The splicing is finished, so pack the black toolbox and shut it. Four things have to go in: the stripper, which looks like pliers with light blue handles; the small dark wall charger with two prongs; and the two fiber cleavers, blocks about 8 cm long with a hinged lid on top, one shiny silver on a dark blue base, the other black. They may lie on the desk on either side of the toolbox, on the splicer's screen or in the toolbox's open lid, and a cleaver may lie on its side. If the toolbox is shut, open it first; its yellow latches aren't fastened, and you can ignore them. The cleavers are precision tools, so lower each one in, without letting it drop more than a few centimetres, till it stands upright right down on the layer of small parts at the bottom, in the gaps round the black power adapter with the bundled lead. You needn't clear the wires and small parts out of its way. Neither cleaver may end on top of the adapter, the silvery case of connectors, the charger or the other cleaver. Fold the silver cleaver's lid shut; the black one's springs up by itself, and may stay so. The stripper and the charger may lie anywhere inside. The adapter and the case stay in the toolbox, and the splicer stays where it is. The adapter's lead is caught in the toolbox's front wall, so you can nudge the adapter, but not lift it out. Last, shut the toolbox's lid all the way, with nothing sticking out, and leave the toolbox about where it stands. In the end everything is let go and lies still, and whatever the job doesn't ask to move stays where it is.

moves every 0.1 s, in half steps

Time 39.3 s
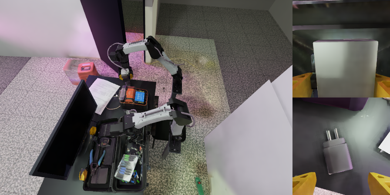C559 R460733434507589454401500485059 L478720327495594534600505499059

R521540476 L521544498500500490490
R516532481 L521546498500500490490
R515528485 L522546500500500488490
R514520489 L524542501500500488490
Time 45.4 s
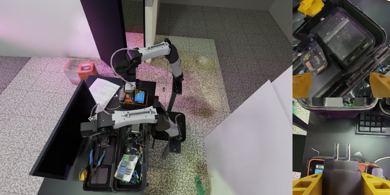C559 R478693373499588452400499500038 L445697315480595525566494575067

R496520471505514493490 L445500471495438493500
R489518484505512495490 L448504473495440493500
R489520492505510495490 L450506474495440495500
R487520495505508495490 L456508477496442497500
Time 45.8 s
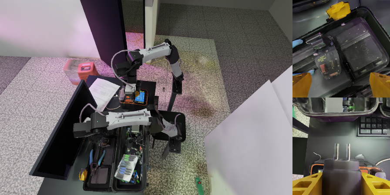C559 R478693370498588452400500503038 L437697312477595519546493589067

R487520495505506497490 L458506477496444497500
R489520496505504497490 L461506482494450499500
R489520496503504496490 L466506485494454501500
R491518496503504496490 L475508491494462499500
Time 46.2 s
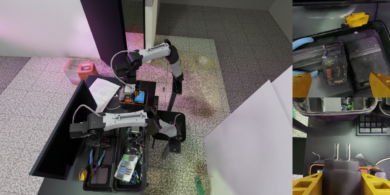C559 R477695370498588453400500504038 L431699308473596512521493598067

R493512496 L477504493494468501500
R496504497 L482502497494476501500
R496498497 L484502497494480501500
R498494498 L488500500494486501500
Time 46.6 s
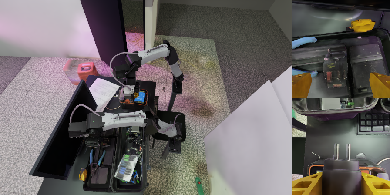C559 R477696370499589454400502506038 L429699308473596510510493599067

R498494498 L490500500494492501500
R498494498 L492500500494494501500
R498494500 L494500501494496501500
R498496500 L494500501494496501500
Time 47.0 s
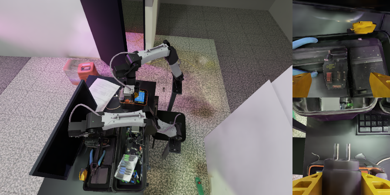C559 R477696370499589454400501506038 L429699308472596509508493599067

L496500501
L496500501
hold
hold
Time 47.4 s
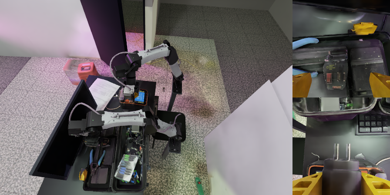C559 R477696370498589454400501506038 L428699308472596506507496600067

hold
hold
hold
L492524500496498499500
L486544499494496501500
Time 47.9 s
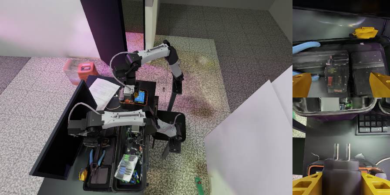C559 R477696370498589454400501506038 L425700308468595505507497600067

L496558501493496495500
L512558500496496489500
L509540498497496493500
L509534498497498493500
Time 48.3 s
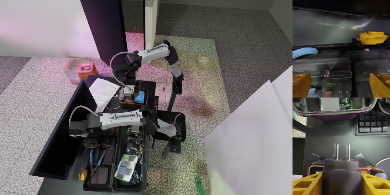C559 R477696370498589454400501506038 L423708308470595502505500600067

L510526500
L510526502
L510530502501498494500
L510534500501498494500
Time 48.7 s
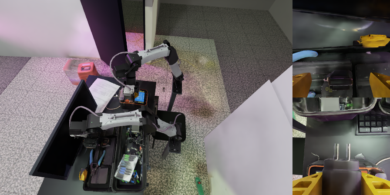C559 R477696370498589454400501506038 L422710308469595501505501600067

L512536500502498492500
L512532500500500492500
L512528500500500492500
L514528501500500492500
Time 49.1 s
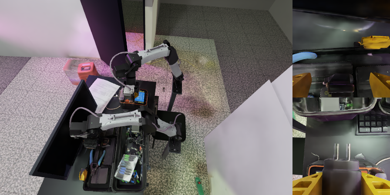C559 R477696370498589454400501506038 L422711308468595501504501600067

L514528501502500492500
L516526501502500492500
L516522501502500492500
L516520501502500492500
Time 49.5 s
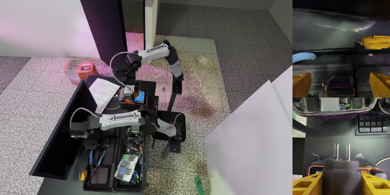C559 R477696370498589454400501506038 L422712308469595501504501600067

L514518501502500492500
L512512500
L508508500
L508506500
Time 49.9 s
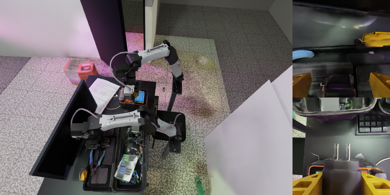C559 R477696370498589454400501506038 L423714308471596501504500600067

L506502499
L504500501
hold
hold
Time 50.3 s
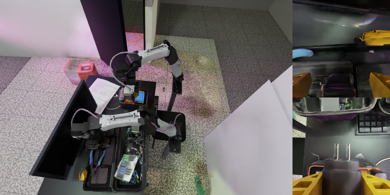C559 R477696370498589454400501506038 L423715308472596501504500600067

hold
hold
L500498498500500500460
L500498498500500500460
L498498500500500502460
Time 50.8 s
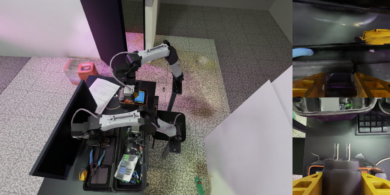C559 R477696370498589454400501506038 L424715308472596501504500600031

L498498500500500502469
L498498500500500502470
L498498500500500502470
hold
hold
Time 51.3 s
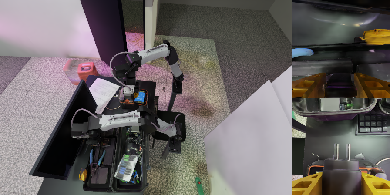C559 R477696370498589454400501506038 L424715308472596501504500600031

L500476500
L500454500
L501420496498500508490
L495396493499498516490
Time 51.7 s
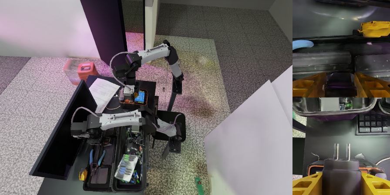C559 R477696370498589454400501506038 L426710308475597501504500600031

L496372489496496530490
L511356488495496536490
L545352480497492538490
L575350472496490540490
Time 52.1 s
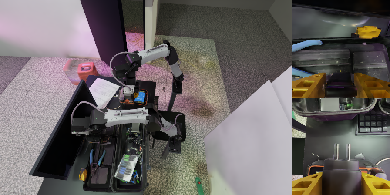C559 R477696370498589454400501506038 L430697307465594500503501600031

L602376467497490536490
L613408467498490530490
L618442472499490524490
L617458476500492522490
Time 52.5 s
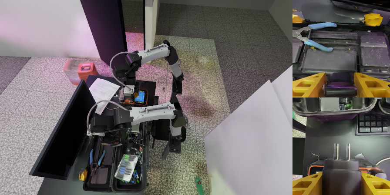C559 R477696370498589454400501506038 L447686302454589495496503600031

L608478481501496525490
L597490483501498527490
L576504487501500525490
L561514492502500521490
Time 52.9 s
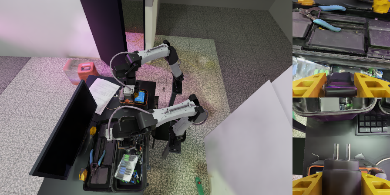C559 R477696370498589454400501506038 L465689298446584493489502599031

L542514496500502518490
L533512498500504518490
L518498500500504518490
L512490500499504514490
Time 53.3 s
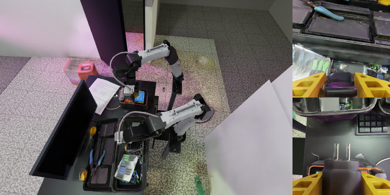C559 R477696370498589454400501506038 L473696297442581492487500599031

L502480502500506512490
L496474501498506512490
L492472500498506512490
L492470500498504512490
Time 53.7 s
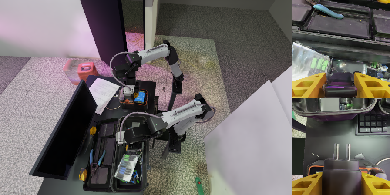C559 R477696370498589454400501506038 L474697297442581493487500599031

L492472500498504512490
L492472500498504512490
L494476501498504510490
L496482501499502506490
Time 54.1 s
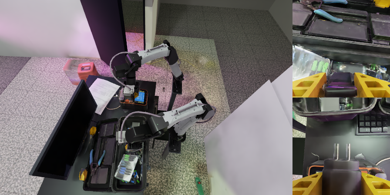C559 R477696370498589454400501506038 L474695297439579493489500599031

L494486499
L494488499
L495488497
L495488497
L496488497
L496490497
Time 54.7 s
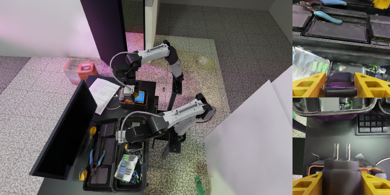C559 R477696370498589454400501506038 L473694297438579494489500599031

L496492497
L498496500
hold
hold
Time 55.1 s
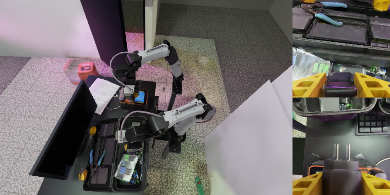C559 R477696370498589454400501506038 L473693297438578493489500599031

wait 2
L502516498
L507528495498502498490
L511548496
L518572502500502490490
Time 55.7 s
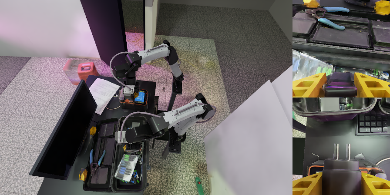C559 R477696370498589454400501506038 L472694295435576492489502599031

L519588506502502488490
L519590508504502491490
L519590508504500491490
L519590508504500491490
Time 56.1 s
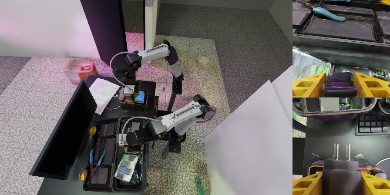C559 R477696370498589454400501506038 L472704295436576492490502599031

L519570508504500491490
L519568508504500491490
L517566507504500493490
L519570508504500491490
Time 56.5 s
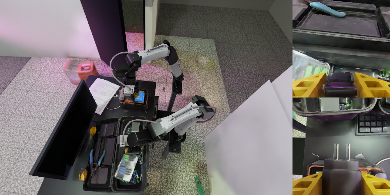C559 R477696370498589454400501506038 L471709295434575491490502599031

L522570511505500487490
L524574511505500485490
L527578509505500483490
L531578510506498481490
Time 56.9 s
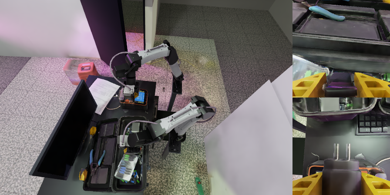C559 R477696370498589454400501506038 L470709295431572492491503600031

L533582511506498479490
L533586509507498477490
L535592509507498477490
L537594509507498475490
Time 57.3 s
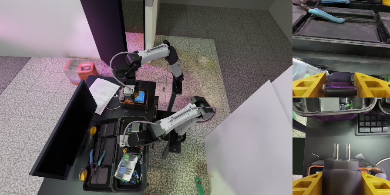C559 R477696370498589454400501506038 L469710295430571492491503600031

L539592510507496473490
L541590510507496473490
L541590510508496471490
L540588512508496471490
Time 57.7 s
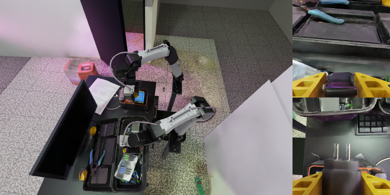C559 R477696370498589454400501506038 L469710295429570492491503600031

L540588512508496471490
L541582510507496473490
L540576506507496475490
L540574506507496475490
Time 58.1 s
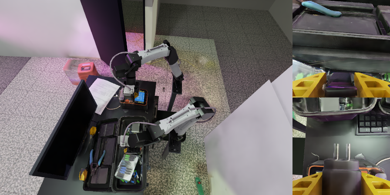C559 R477696370498589454400501506038 L472717297435575494492501600031

L532556502504494480490
L507504495
L501496496
hold
